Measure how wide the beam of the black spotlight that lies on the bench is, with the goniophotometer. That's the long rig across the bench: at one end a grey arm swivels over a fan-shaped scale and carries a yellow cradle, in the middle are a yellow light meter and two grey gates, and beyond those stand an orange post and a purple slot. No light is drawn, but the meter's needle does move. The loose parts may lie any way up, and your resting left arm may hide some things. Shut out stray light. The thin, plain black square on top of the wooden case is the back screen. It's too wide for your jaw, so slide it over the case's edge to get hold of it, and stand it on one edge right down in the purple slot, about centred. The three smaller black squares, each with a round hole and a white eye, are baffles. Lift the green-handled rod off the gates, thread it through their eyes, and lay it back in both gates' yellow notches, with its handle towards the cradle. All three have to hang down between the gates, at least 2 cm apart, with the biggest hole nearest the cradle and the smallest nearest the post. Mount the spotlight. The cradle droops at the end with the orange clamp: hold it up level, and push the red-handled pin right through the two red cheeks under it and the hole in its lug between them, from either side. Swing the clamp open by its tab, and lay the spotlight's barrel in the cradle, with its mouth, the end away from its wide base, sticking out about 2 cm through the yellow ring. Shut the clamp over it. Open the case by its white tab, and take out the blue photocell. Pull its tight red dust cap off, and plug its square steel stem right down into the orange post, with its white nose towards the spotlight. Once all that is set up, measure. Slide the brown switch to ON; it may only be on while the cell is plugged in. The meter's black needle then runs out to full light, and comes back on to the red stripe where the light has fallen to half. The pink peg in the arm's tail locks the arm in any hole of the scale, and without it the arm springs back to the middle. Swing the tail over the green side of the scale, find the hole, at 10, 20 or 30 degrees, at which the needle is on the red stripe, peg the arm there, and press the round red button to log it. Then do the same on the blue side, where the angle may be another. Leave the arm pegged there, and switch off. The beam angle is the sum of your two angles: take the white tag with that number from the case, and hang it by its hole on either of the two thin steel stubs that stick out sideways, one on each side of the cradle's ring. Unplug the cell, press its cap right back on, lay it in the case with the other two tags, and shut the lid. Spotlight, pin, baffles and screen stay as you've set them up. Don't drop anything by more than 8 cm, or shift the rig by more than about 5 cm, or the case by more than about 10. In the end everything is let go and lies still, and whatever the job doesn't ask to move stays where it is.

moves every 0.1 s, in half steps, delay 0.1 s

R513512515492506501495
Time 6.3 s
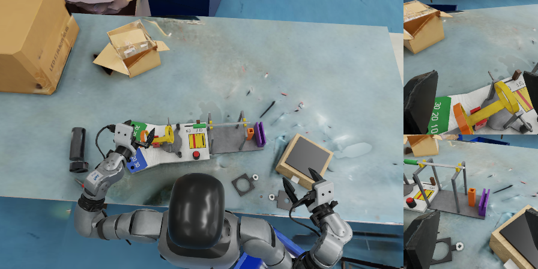C567 R571685300467529590594502534080e570697230 L455690340533530590594496467080e422695265

R529526529482514502495
R551548553468516501487
R569564566458516502489
R582578579450514499483
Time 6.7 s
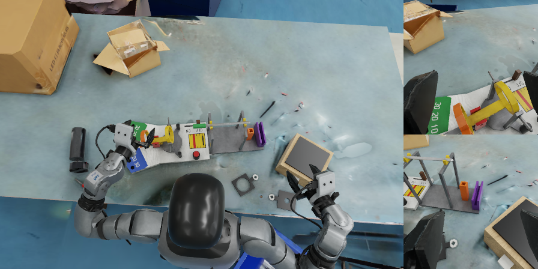C567 R578691308472542586596507527066e576692236 L455690340533530590594496467080e422695265

R590588580445512497488
R592586584447520491485
R596588579447532489490
R587582568451550491494
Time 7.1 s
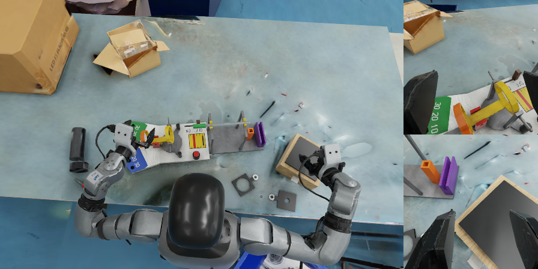C567 R592704325483567572598510515046e583682253 L455690340533530590594496467080e422695265

R581582551451566493500
R563582528456574498500
R556572515458576498500
R551546507467568493500
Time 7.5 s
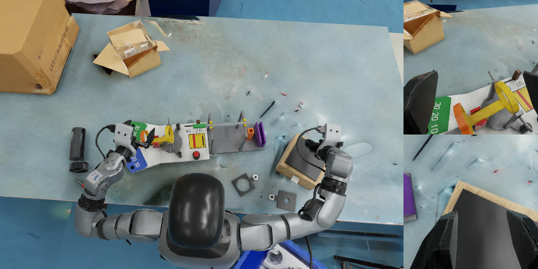C567 R603716336509582556596507473045e581679273 L455690340533530590594496467080e422695265

R539530506474560496500
R530516503484544496500
R522506504490534497500
R516496502496518496500
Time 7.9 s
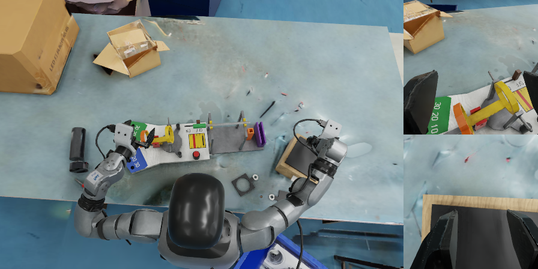C567 R608721336524589539584501446045e576680285 L455690340533530590594496467080e422695265

R509488509502508496500
R507484509503500494500
R503480514506498495500
R501480514506498495500
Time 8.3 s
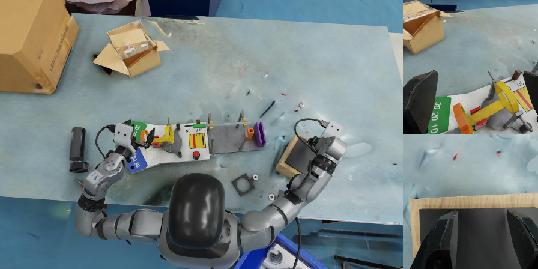C567 R609722336526589536582500442045e575679287 L455690340533530590594496467080e422695265

R501482512506498495500
R501480514506498495500
R499480514506496497500
R499482514506496495500
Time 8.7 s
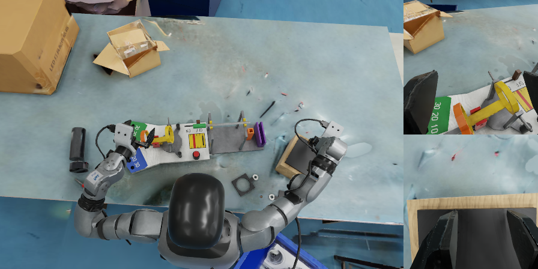C567 R609722336526589536581500442045e575679287 L455690340533530590594496467080e422695265

R501482512506498495500
R501480514506498495500
R500480516506496497500
R499480514506496495500
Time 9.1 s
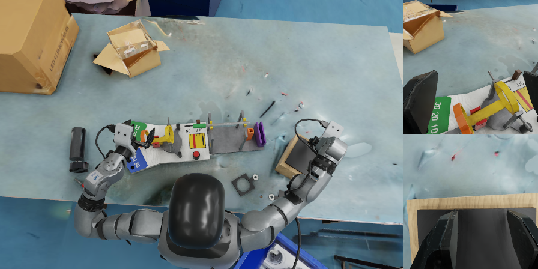C567 R609722336525590537582500442045e575679286 L455690340533530590594496467080e422695265

R501480512506498495500
R501480512506498495500
R497480514506498497500
R497480514506496497500
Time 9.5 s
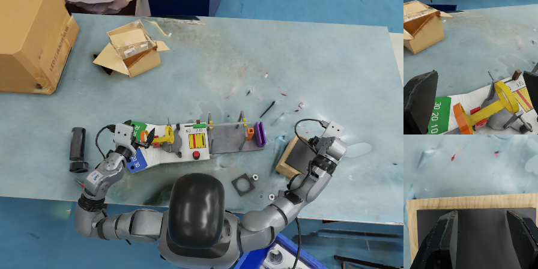C567 R609722336527589536581499442045e575679287 L455690340533530590594496467080e422695265

R497480514506496497500
R497480514506496497500
R499480514506498495500
R499480514506498495500
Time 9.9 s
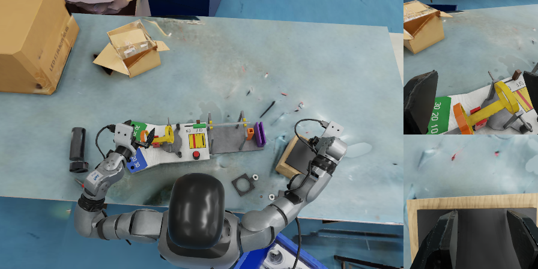C567 R609722336526589537582500442045e575679287 L455690340533530590594496467080e422695265

R499484512504498498500
R497486512
R499488508
R505490506
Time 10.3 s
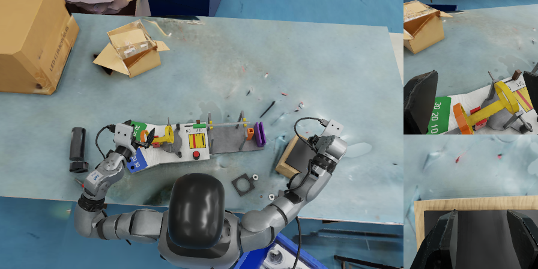C567 R609721337526589537582500442045e575679287 L455690340533530590594496467080e422695265

R503488506
R503488506
R507500515506498495500
R512512523508498495500
R516516521506498495500
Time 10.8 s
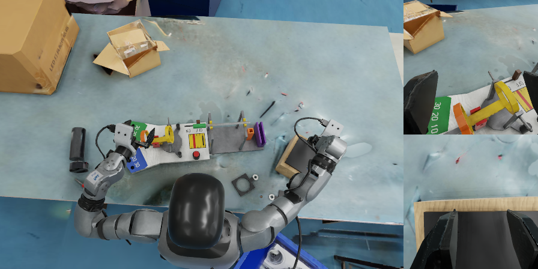C567 R609723338526589538582501442045e574679288 L455690340533530590594496467080e422695265

R509514515504498496500
R507504509
R503498508
R494494497
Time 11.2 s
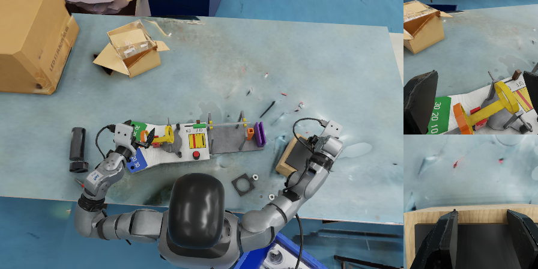C567 R610725339527588539582501442045e574680288 L455690340533530590594496467080e422695265

R487492485
R476492476
R469490473
R465492475
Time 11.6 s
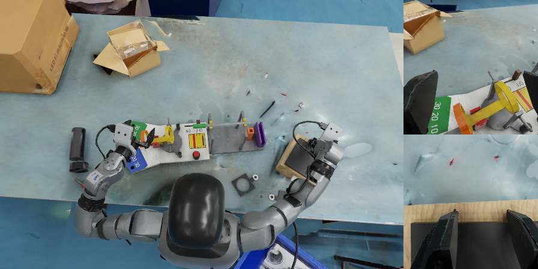C567 R610725335530587540581499442045e576686283 L455690340533530590594496467080e422695265

R465494475
R469494473e505528471
R469498473e509520469
R476480484502492502500
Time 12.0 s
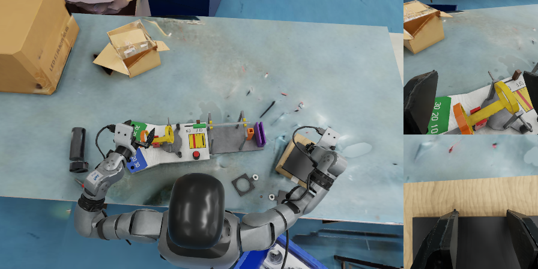C567 R606724330530586540581499441045e577691278 L455690340533530590594496467080e422695265

R484462496504490500500
R490450497517482486500
R497442494532474475500
R495436486547464461500e521516381
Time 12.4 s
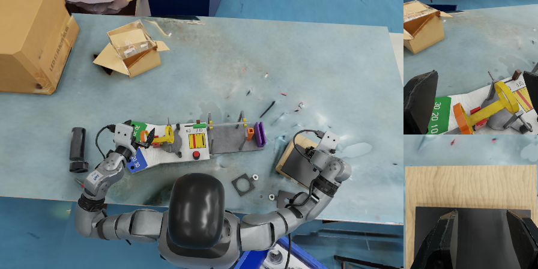C567 R605721326531584545585496448045e579692269 L455690340533530590594496467080e422695265

R493426487554460453500e511510362
R489416485559460444500
R487402491565460440500
R490400477562466434500
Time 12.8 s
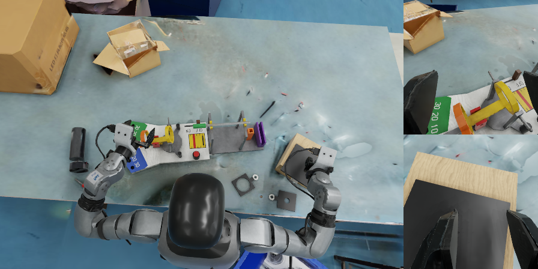C567 R603716318536560571593485466045e577695246 L455690340533530590594496467080e422695265

R491400469559468428500
R484410459551472425500
R478410456549472419500
R465430447539476420495
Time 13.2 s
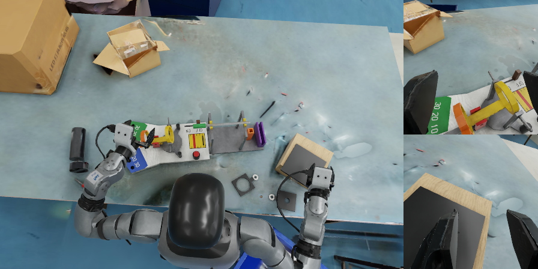C567 R602704310540521589586459470045e565699227 L455690340533530590594496467080e422695265

R458442440532478419495
R452462434522484416495
R441474433516486414500
R438500442504496419500
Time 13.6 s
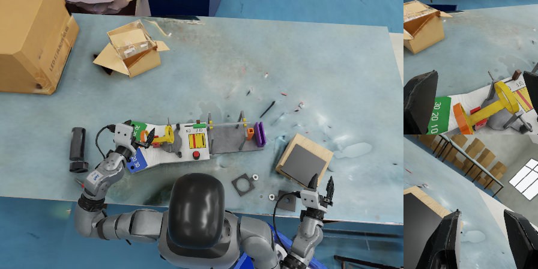C567 R596698299535487593562428467038e551704220 L455690340533530590594496467080e422695265

R435518452495502424500
R437542474479514432500
R457532490482510456500e446516505 Le500500500
R478510500490504477500e480500498 Le500500500
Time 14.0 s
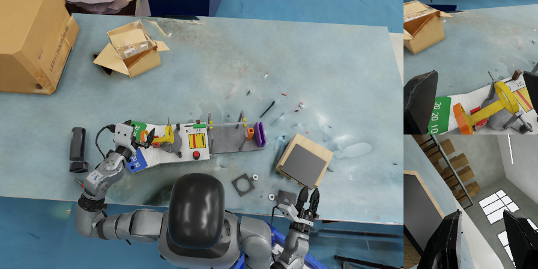C567 R587705293534482592529409471038e541707220 L455690340533530590594496467080e422695265

R492492499497498490500e505486489 Le500500500
R496494496e507482485 Le500500500
R478522498490512481500
R478522498490512481500e468500499 Le500500500
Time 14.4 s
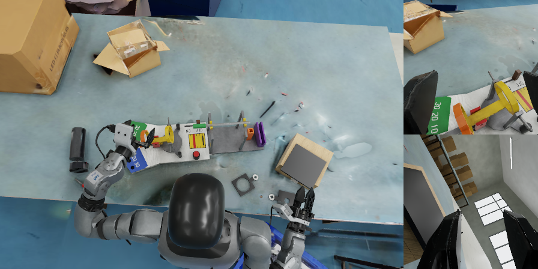C567 R585706293534481592523407473038e539706219 L455690340533530590594496467080e422695265

R484512498493508485500e483494494 Le500500500
R494496501497500494500e511482485 Le500500500
R498496498e509482485 Le500500500
R498494496e511482485 Le500500500
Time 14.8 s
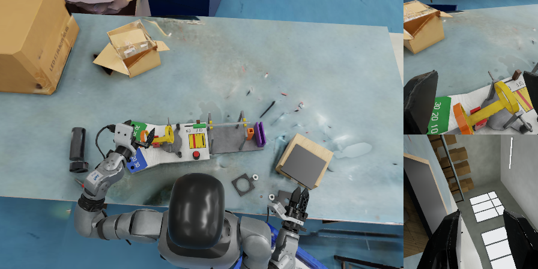C567 R584708294535483592517404476038e537706219 L455690340533530590594496467080e422695265

R498494496e509482487 Le500500500
R481532514485516489500
R483530514487516489500e469512509 Le500500500
R487518509489510489500e484502502 Le500500500
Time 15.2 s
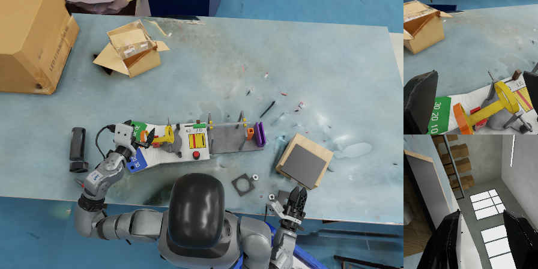C567 R582713295541487590513403480038e538705218 L455690340533530590594496467080e422695265

R494498503495500494500e511486489 Le500500500
R496496496e511484487 Le500500500
R498494496e511484489 Le500500500
R481532516487516489500
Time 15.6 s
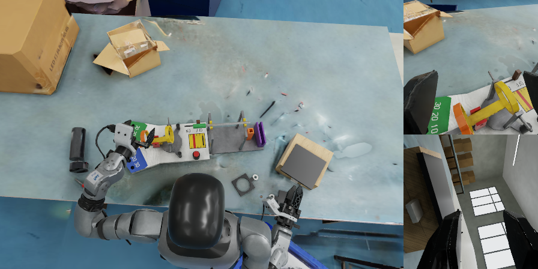C567 R581713296540488591510402483038e536705218 L455690340533530590594496467080e422695265

R483530516487516489500e471516515 Le500500500
R485518509491512491500e484506506 Le500500500
R492498501497500494500e513488489 Le500500500
R487520515490510497500
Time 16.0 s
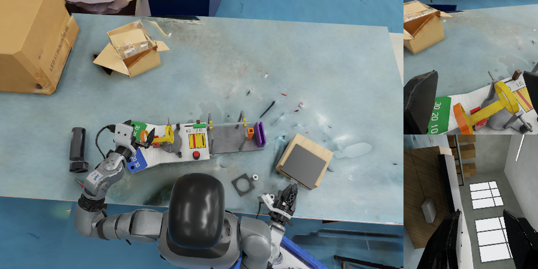C567 R580718298546492588504401488038e535707220 L455690340533530590594496467080e422695265

R489518513492512497500e487512511 Le500500500
R493510507494508497500e494504505 Le500500500
R496496498e513492491 Le500500500
R496494498e515490491 Le500500500
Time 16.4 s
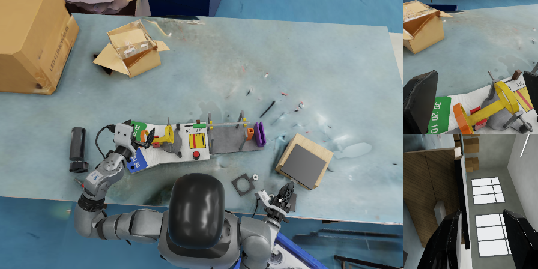C567 R579721300550495587502400493038e535709221 L455690340533530590594496467080e422695265

R489518515492512499500
R489518513494512499500e489514515 Le500500500
R491512507494508497500e499506506 Le500500500
R496502496
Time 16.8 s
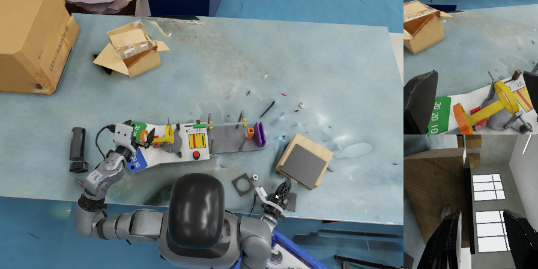C567 R578724303553498585501400497038e535710223 L455690340533530590594496467080e422695265

R496498496
R496496496
R496494496
R496494496
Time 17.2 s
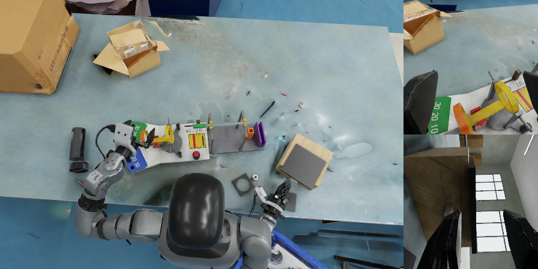C567 R578724303553498585501400497038e536709222 L455690340533530590594496467080e422695265

R496494496
R498494496
R498494496
R498494498
R498494498
R496494498
R498494498
R498494500
R498496500e498500500
R500498500e500500500
R500500500500500500500e500500500
Re500500500
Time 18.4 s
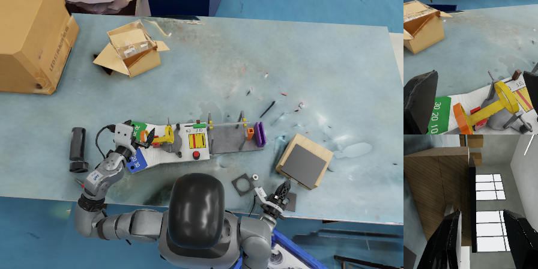C567 R578725302553498585501400498038e536709222 L455690340533530590594496467080e422695265

hold
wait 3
R504504516500496500495
R507510533498492498495
R514514539496494498494
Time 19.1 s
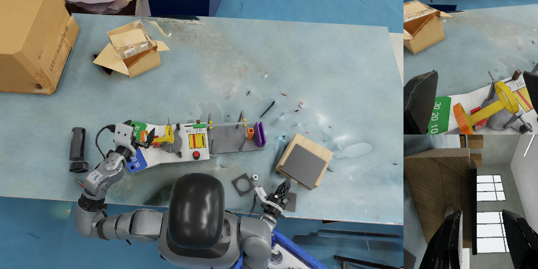C567 R578724305551497586499400497034e538711224 L455690340533530590594496467080e422695265

R517514533
R519510526
R518506522
R513504513
